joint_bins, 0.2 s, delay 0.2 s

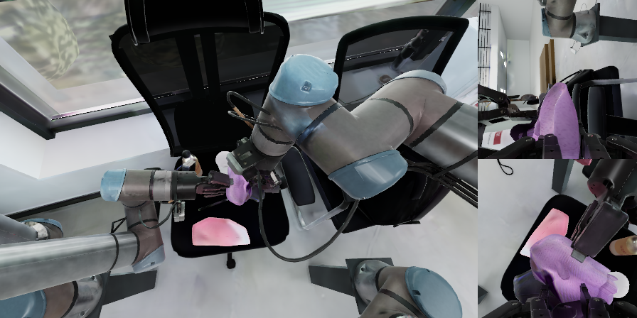R joints 127 -94 99 -101 -81 94, 283 -67 483, -1 17 -98, 83 56 9, 37. L joints 22 -73 132 -223 -107 -85, 273 -32 442, 7 -96 -26, -2 26 -97, 22. Camera 88 -30 950, 47 -2 -88, -3 -100 0

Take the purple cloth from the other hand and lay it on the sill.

127 126 122 136 128 127 178 128 128 128 129 128 128 0
